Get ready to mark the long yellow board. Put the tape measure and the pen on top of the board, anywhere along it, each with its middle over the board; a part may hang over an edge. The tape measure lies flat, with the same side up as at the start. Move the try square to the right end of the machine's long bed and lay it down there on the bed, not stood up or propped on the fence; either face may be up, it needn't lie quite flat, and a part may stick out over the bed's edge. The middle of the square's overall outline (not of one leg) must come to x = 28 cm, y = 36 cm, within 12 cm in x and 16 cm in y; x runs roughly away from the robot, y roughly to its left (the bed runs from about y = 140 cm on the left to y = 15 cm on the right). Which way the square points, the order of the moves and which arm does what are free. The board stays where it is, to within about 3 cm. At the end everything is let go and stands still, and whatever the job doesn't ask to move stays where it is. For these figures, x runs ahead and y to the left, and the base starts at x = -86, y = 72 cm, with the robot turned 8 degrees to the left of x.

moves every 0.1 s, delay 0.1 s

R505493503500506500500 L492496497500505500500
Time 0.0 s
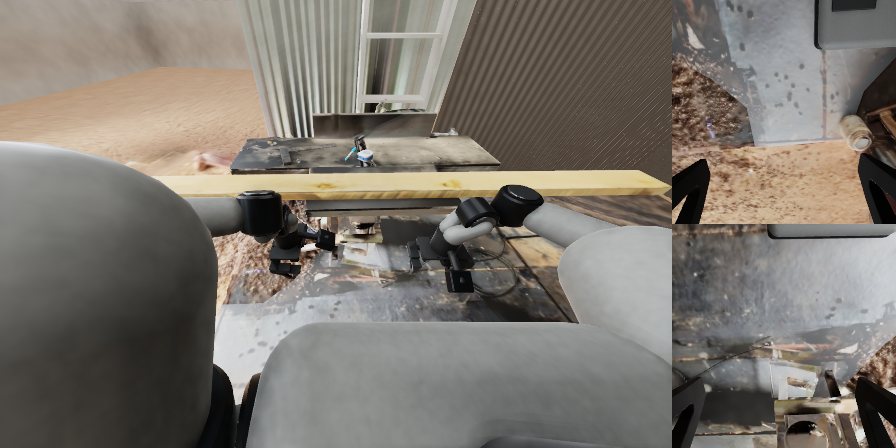C546 R560614317500600496400500502089e620551259 L472611322502600504497504400089e414525267

R508486506500511500500 L483491494500510500500
R516475510501518500500 L467484488499516502500
R518468512501523500500e504432495 L459480485499521503500
R525465514501526498500e499424494 L452476483500523503500e505457446
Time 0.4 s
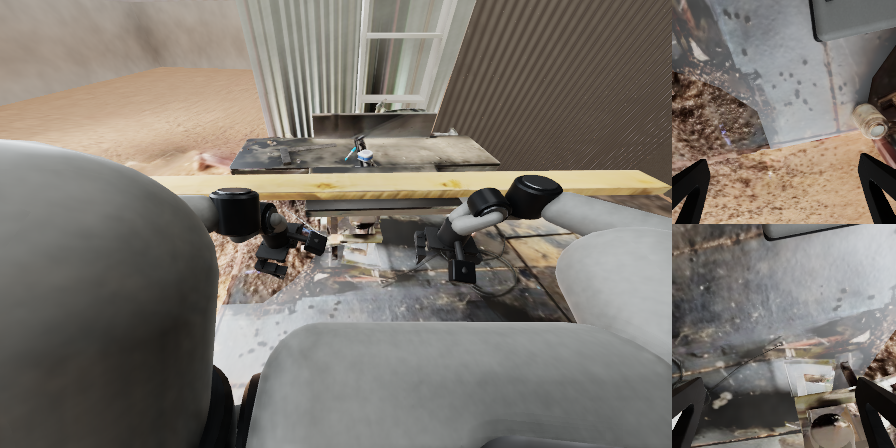C546 R564608320498600496402499522089e621540258 L466607320503600503477504403089e413517258

R526462514501527498500 L450475482500524502500e509463448
R528459518502528498500 L446472486501524503500
R528460518502529498500 L448471487501524503500
R527463517501529498500 L450474483499524502500
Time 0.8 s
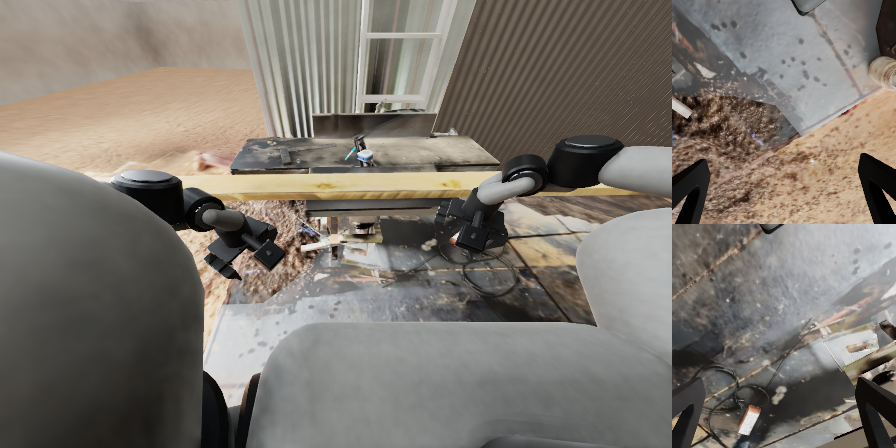C546 R574592326499600497418501557089e620516254 L449597313503600502442503418089e415504239

R525462517502528499500 L450475482500525502500
R525463515501527499500 L453475485501523502500
R524465514501526499500 L458477486501522501500
R519472512501521499500 L468481490501517501500
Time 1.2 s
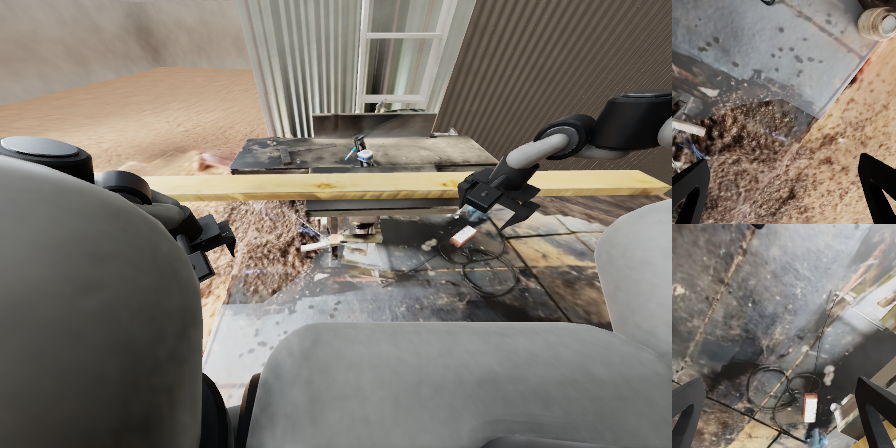C546 R584578332499600499446501584089e617505250 L430588306500600499417500445089e418500231

R514478509501516499500 L475485491500513500500
R506488505501508499500 L488492495500507499500
R502495503 L495497500
hold
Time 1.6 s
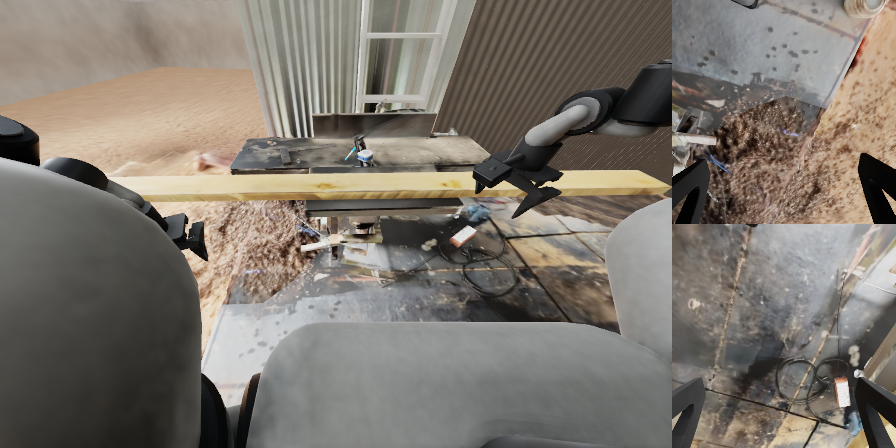C546 R589571334500600499463501593089e616503249 L422584302499600498409499459089e418499230

hold
B505499503
B510498505
B515498507
B518497508
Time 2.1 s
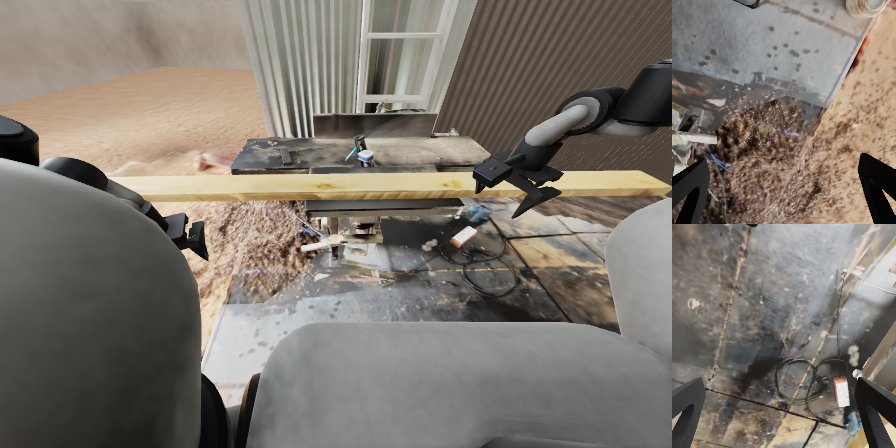C546 R589571335500600499463501593089e616503250 L422584303500600499409499459089e418499231

B519497508
B519496508
B519496508
B519496508
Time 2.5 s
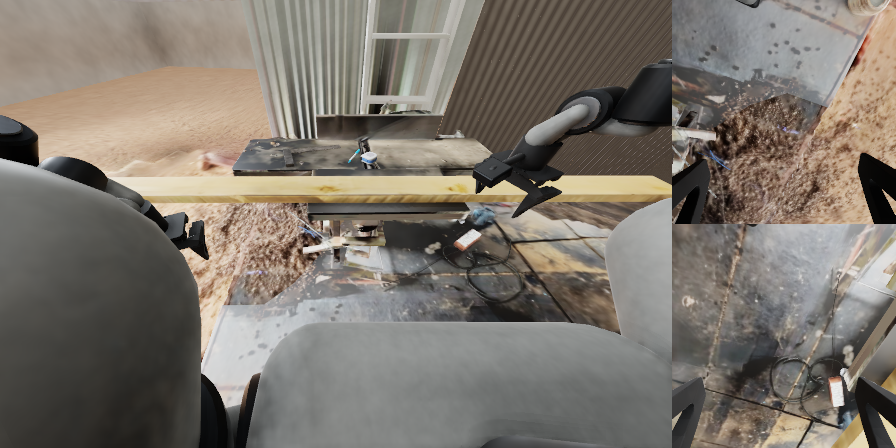C546 R590573336500600499464501593089e617505250 L423585305500600499408499460089e419501233

B519496508
B519496507
B519496508
B519497508
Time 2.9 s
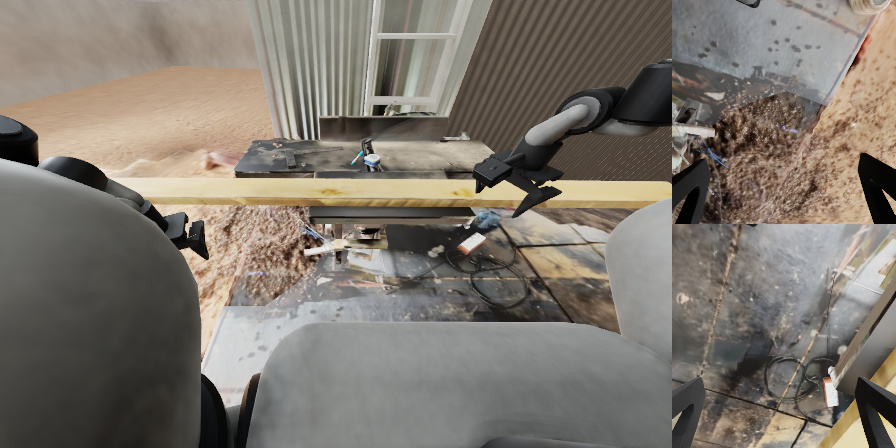C546 R591573336500600499463501593089e618505250 L424585304500600499409500459089e420501231

B519497508
B519497508
B519496508
B519496508
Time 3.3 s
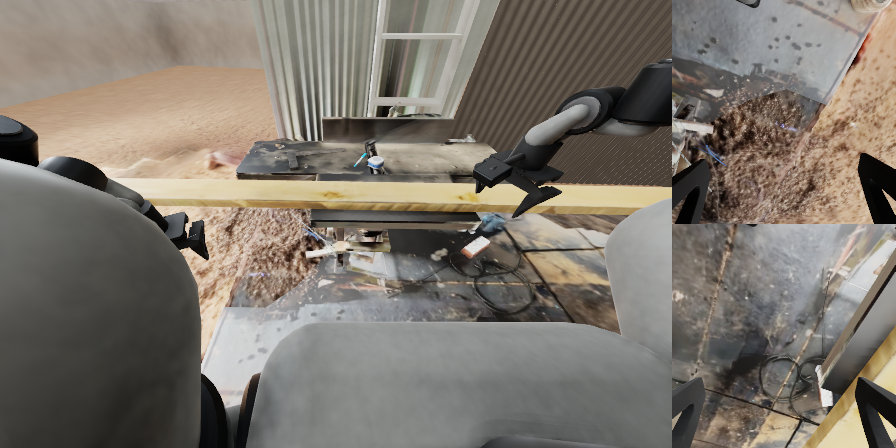C546 R590573338500600499462501593089e618505252 L423585305500600499409500458089e420501232

B519496508
B519496507
B519496507
B518496508
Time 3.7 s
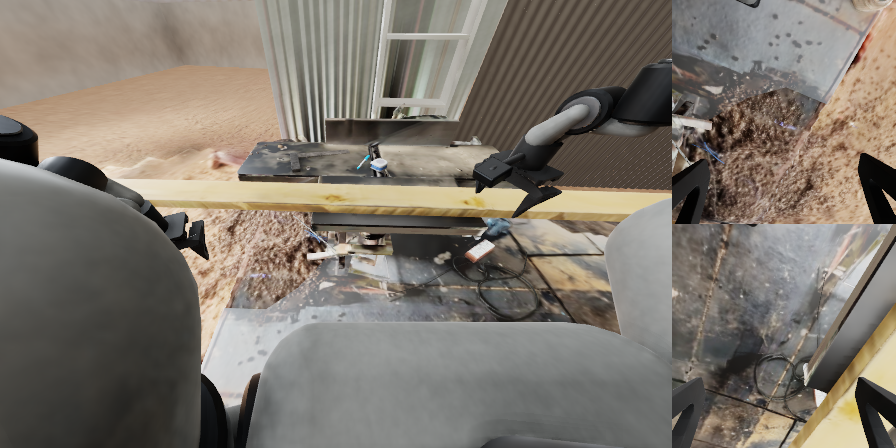C545 R589572337500600499463501593089e616504252 L422584305500600499409500459089e419500232

B518496508
B518497508
B519497508
B519497508
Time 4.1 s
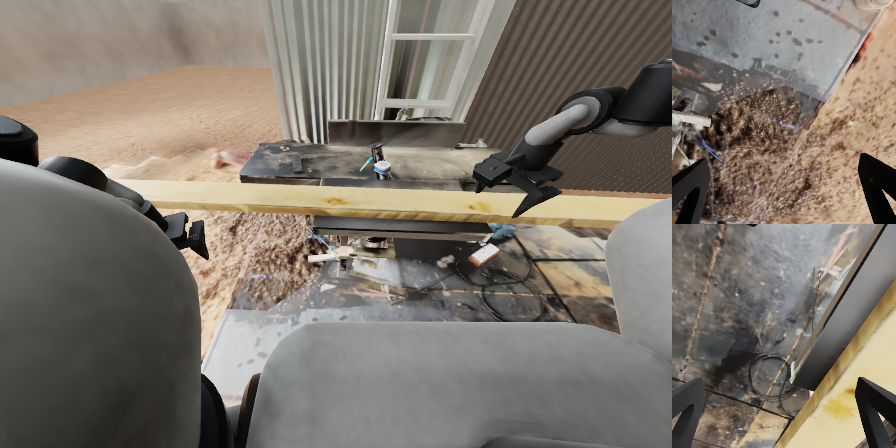C546 R590575336500600499463501593089e618507251 L424587304500600499409500459089e420503231

B519496508
B519496508
B519496508
B519496507
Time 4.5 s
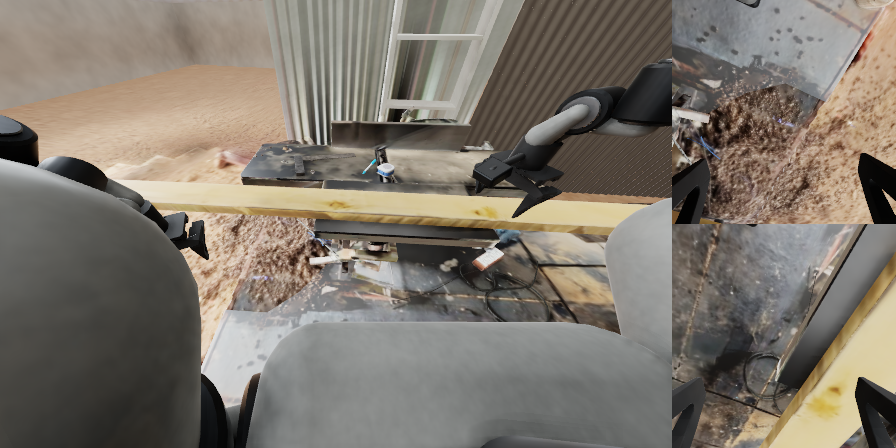C546 R589572337500600499463501593089e617505251 L423585304500600499409500459089e419500232

B519496507
B519496508
B519496508
B519496508
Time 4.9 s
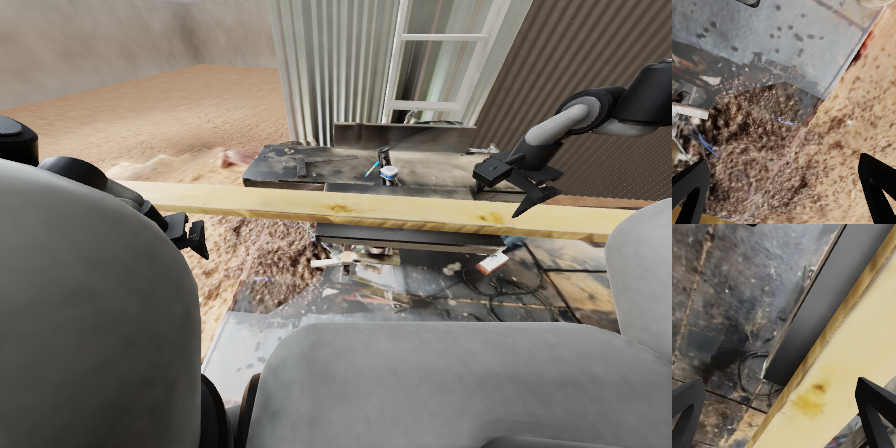C546 R589577339500600499463501593089e617509253 L423589306500600499409500458089e419505233

B519496508
B519497508
B519497508
B519497508
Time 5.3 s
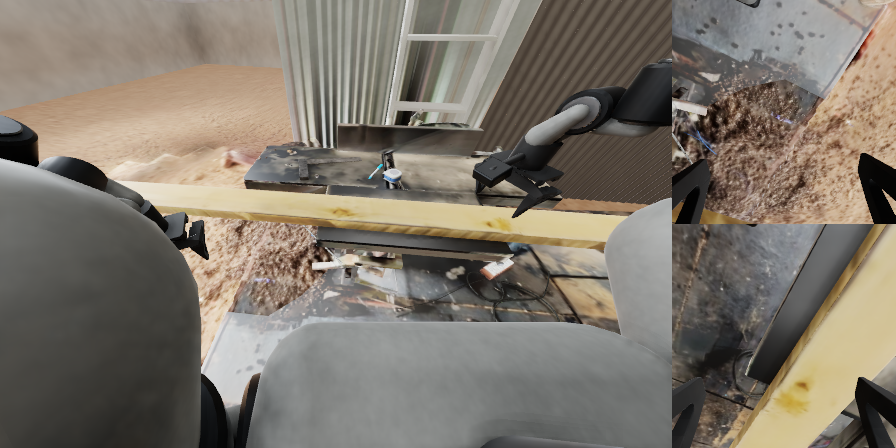C545 R592575334500600499463501593089e619507248 L426587302500600499409500459089e422502230

B518496508
B518496508
B518496508
B519496507
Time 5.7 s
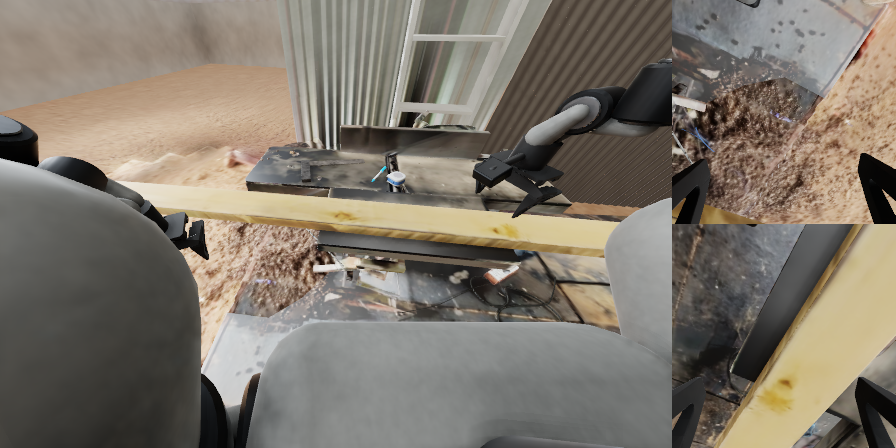C546 R588571336500600499462501593089e615503251 L421583303500600499409500458089e418498231

B519497508
B519497508
B519497508
B519497508
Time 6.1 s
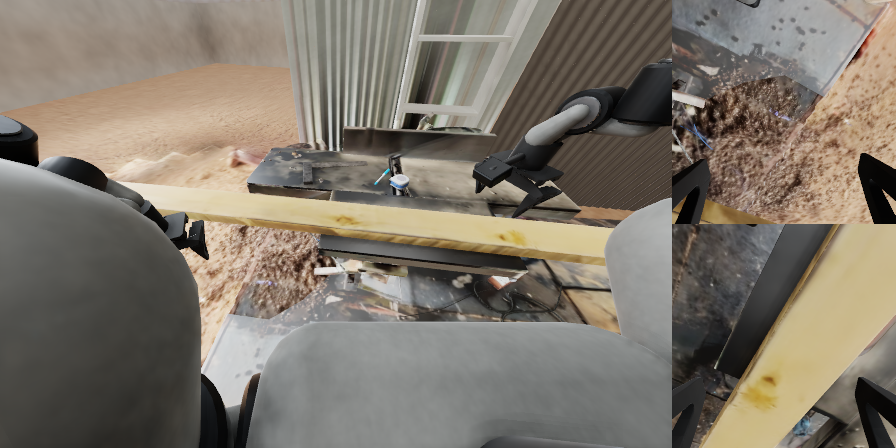C547 R592576337500600499462501593089e620508252 L426588304500600499409500458089e423503231

B519497508
B519497508
B519497508
B519497508
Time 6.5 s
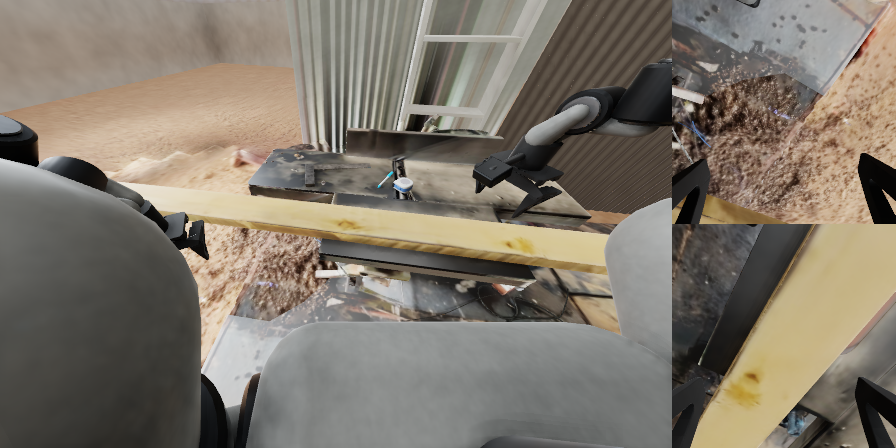C546 R590569340500600499462501593089e618501254 L424582306500600499409500458089e421497234

B519497507
B519497507
B519497508
B519498508
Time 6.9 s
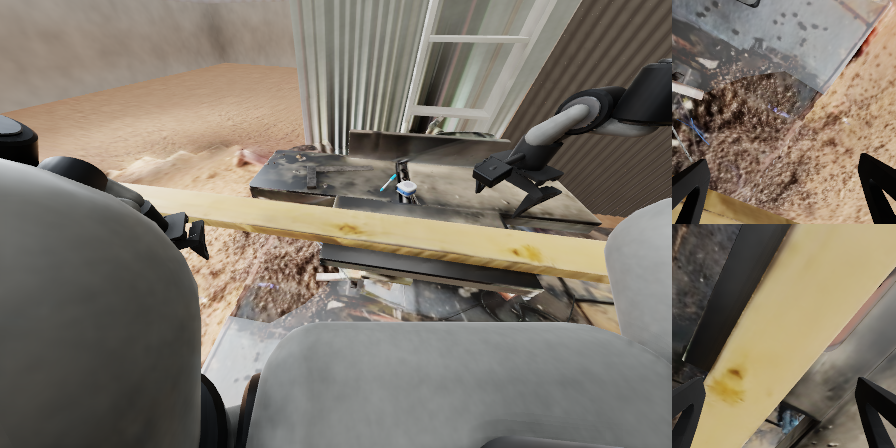C546 R590574338500600499463501593089e617506253 L424586307500600499409500459089e420501234

B519498508
B519498508
B519498508
B519498508
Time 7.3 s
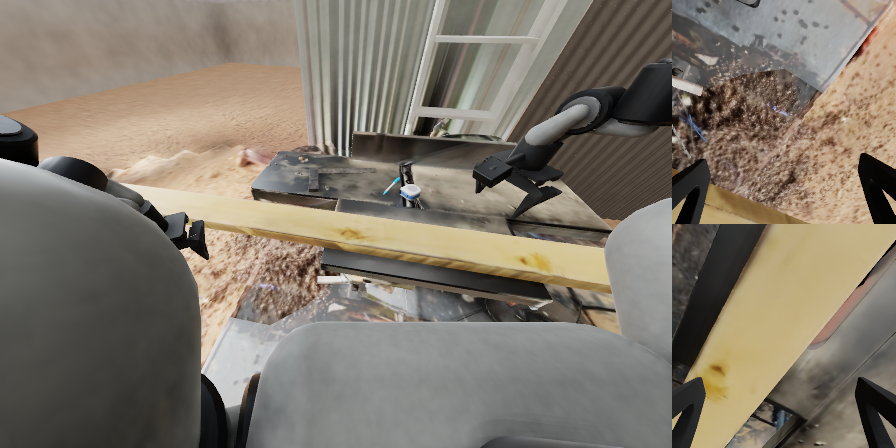C546 R589574337500600499464501593089e616506251 L423586306500600499409500459089e418502233

B519498508
B519498508
B519498508
B519497508
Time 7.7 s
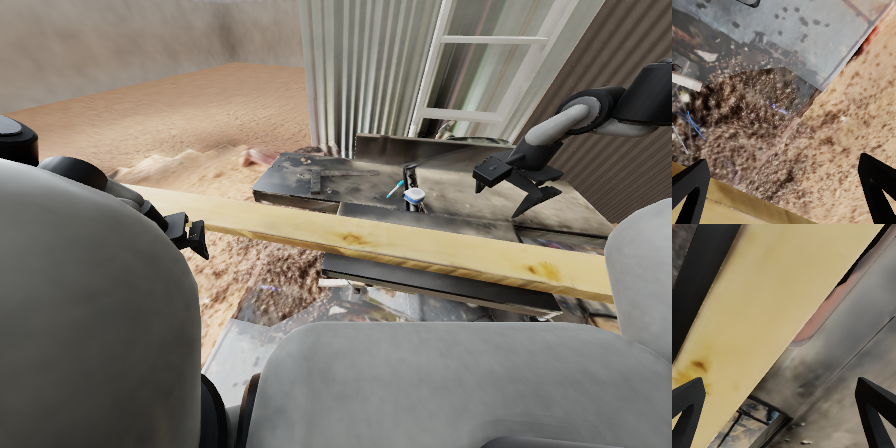C546 R586571338500600499463501593089e613503252 L419583306500600499409500459089e416499233

B519497507
B519497507
B519498508
B519498508
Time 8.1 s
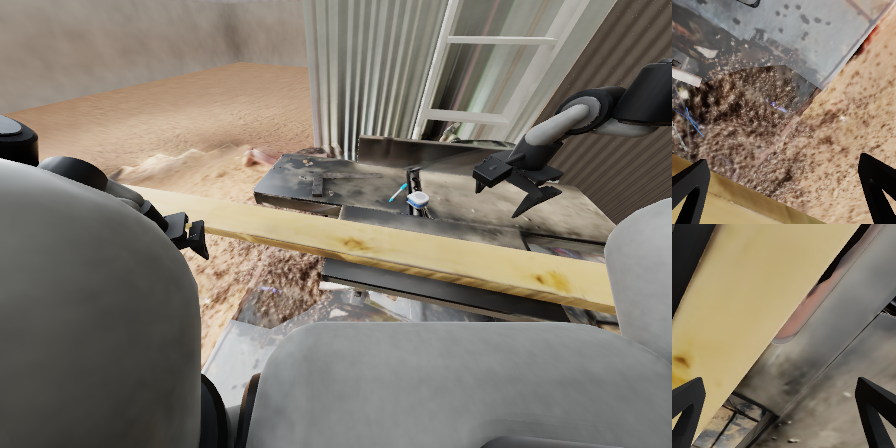C546 R591573336500600499464501593089e617505250 L424585305500600499409500460089e419501232

B519498508
B519498508
B519498508
B519498508
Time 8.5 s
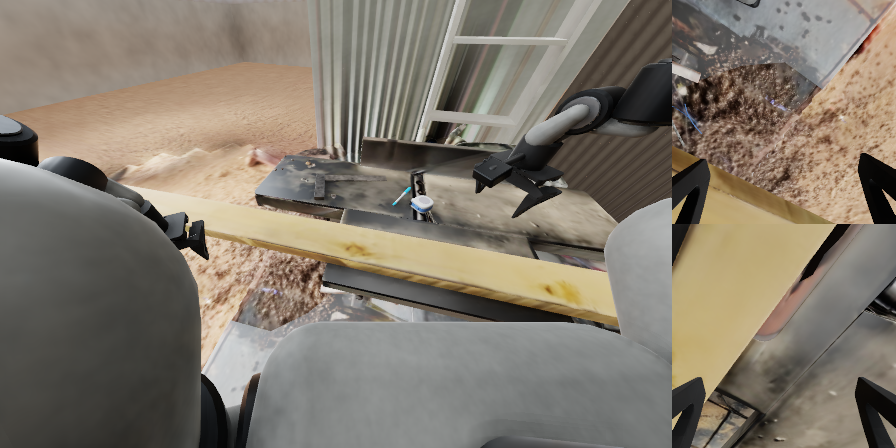C546 R591573335500600499464501593089e617505249 L424586305500600499408500460089e419501232

B519498508
B519498508
B519497508
B519497508
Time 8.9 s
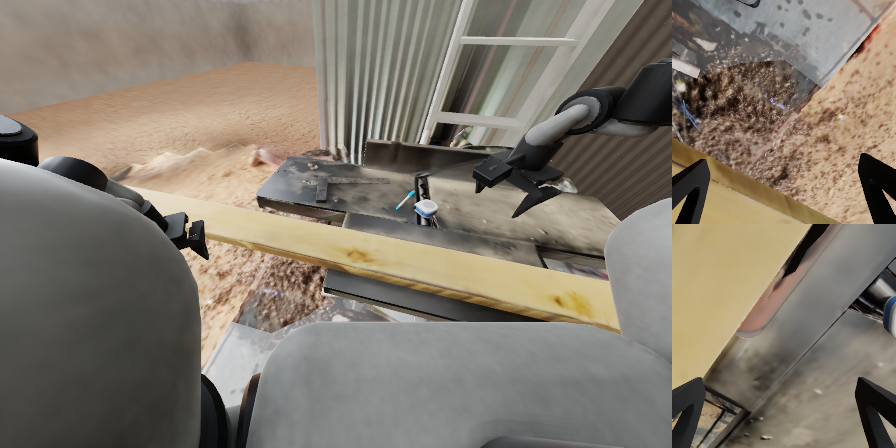C546 R584574336500600499463501593089e612506251 L418586304500600499409500459089e414502231

B519497508
B519498508
B519498508
B519498508
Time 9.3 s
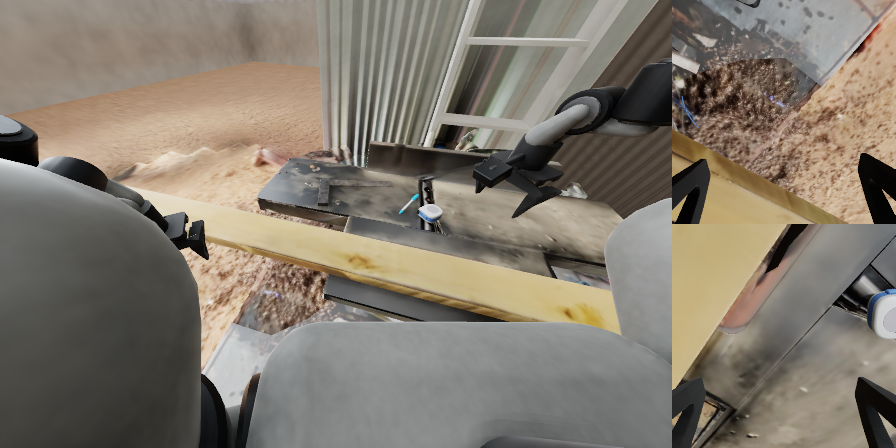C546 R589573338500600499463501593089e616505252 L423585306500600499409500459089e419500234

B519498507
B519498507
B520498508
B520497508
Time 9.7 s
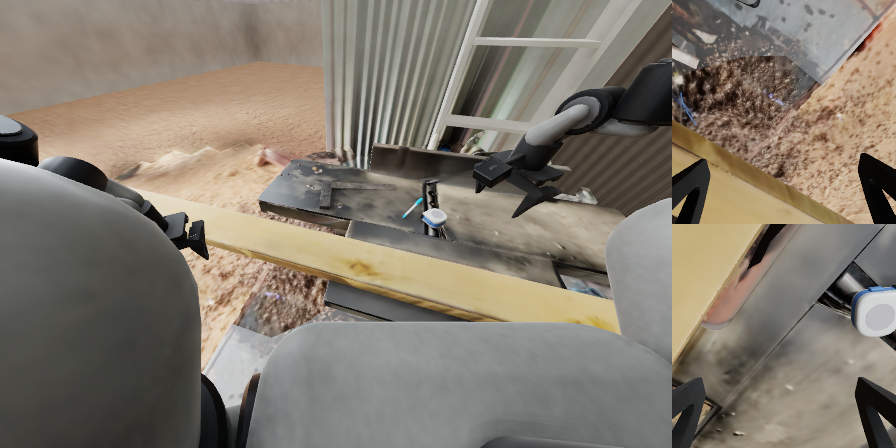C546 R589572336500600499463501593089e616504251 L423585305500600499409500459089e419500232

B520497508
B519497508
B519498508
B519498508
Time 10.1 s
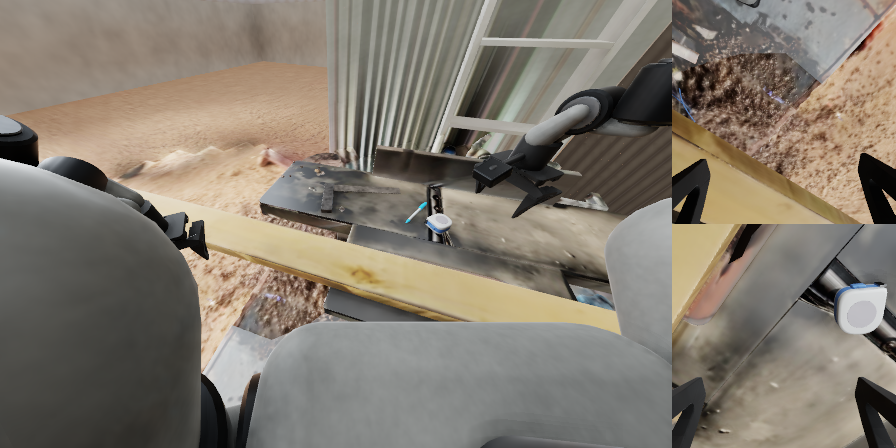C546 R586577339500600499463501593089e614509253 L420590306500600499409500459089e416505234

B519498508
B519498508
B519497507
B519497508
